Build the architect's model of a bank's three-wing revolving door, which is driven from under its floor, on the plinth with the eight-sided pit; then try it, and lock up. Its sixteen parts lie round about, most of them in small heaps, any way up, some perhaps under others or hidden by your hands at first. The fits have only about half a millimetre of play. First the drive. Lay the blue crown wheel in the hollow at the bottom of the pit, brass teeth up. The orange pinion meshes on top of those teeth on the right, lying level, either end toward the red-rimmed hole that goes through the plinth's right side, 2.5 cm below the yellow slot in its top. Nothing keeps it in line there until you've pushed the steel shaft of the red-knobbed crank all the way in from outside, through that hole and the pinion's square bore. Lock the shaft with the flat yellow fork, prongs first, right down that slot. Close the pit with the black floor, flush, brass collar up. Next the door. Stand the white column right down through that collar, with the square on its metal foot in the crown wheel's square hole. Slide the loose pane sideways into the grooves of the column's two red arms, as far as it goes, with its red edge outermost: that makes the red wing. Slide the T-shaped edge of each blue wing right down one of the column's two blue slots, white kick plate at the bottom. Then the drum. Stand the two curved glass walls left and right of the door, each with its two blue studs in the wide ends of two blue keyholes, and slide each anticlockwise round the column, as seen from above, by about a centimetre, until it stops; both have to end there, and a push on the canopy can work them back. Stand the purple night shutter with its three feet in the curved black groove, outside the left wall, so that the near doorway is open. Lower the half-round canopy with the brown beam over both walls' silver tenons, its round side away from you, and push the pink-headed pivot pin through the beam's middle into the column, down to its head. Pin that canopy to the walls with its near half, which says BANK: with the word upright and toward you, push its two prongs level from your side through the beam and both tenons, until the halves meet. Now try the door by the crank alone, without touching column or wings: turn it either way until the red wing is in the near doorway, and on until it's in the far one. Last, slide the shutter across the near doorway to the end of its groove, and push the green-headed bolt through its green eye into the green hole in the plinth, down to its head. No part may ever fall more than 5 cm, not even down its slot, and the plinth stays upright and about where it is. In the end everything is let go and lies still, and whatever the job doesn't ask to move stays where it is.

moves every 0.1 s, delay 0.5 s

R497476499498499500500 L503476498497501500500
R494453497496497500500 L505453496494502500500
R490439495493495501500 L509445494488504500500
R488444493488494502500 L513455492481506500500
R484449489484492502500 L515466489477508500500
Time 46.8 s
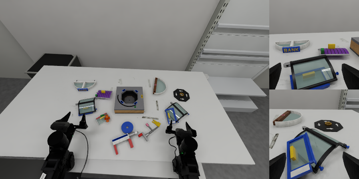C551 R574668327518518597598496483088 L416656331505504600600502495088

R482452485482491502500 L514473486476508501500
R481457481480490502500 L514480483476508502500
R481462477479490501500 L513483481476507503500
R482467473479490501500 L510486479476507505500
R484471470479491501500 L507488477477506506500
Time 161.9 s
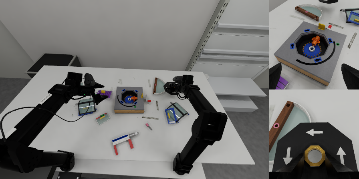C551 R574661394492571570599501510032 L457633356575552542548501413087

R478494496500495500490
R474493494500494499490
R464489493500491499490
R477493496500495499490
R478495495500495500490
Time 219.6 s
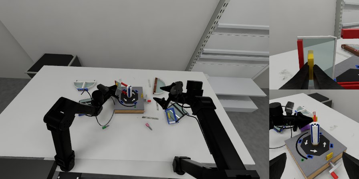C551 R532623349424539552557502582087 L470656389556497583583501444008

L503502499
L503501499
L502502498
L502502498
L503502498
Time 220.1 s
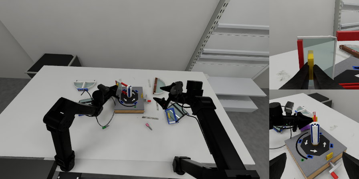C551 R532623349424539552557502582087 L471656389556497583583501444008

L505502498
L507502496499502501493
L508502495499504501493
L510502494499505501493
L513502493500505501493
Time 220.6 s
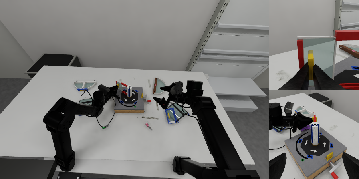C551 R532623349424539552557502582087 L472656388556497583583501444008

L512502493500505501493
L514502491500505501493
L516502490499505501493
L518502490499506501493
L520503488499508501493
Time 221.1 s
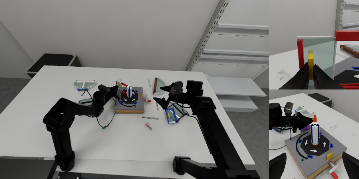C551 R532623349424539552557502582087 L472655388554497584584500446008

L522502487500509501493
L523502486500509501493
L500500500500500500493
L500500500500500500493
L503500499
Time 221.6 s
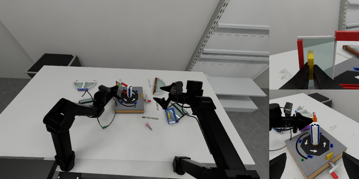C551 R532623349424539552557502582087 L472655388551497586586500449008

L504500498
L504500498
L503500498
L502501500500504501493
L500501502500505501493
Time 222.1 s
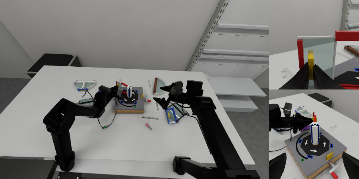C551 R532623349424539552557502582087 L472655388549497587587500451008

L498501504500506502493
L496501506500505502493
L495502505500504502493
L496503504
L499505501
L500504500
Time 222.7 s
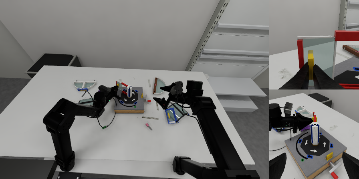C551 R532623349424539552557502582087 L472655388553498585585501447008

L500504500
L499504501
L498504501
L498503501
L498503501
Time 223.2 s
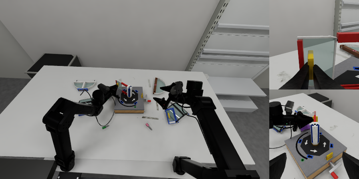C551 R532623349424539552557502582087 L471655389557497582582502444008

L498503501
L499502501
hold
hold
hold
hold
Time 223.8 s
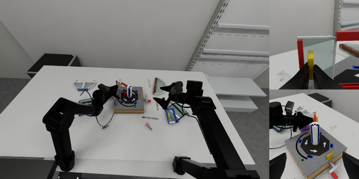C551 R532623349424539552557502582087 L471656389557498582582502443008

L500500499
L501501498
L502500497
L503499497
L503498498
L504497498
L504498497
L505498496
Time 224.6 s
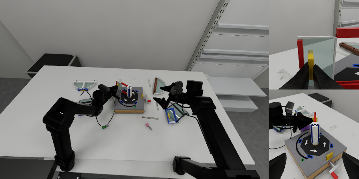C551 R532623349424539552557502582087 L471657388557499582582502443008

L506498496501501499493
L507498495501503499493
L508498495
L509499495
L507499495
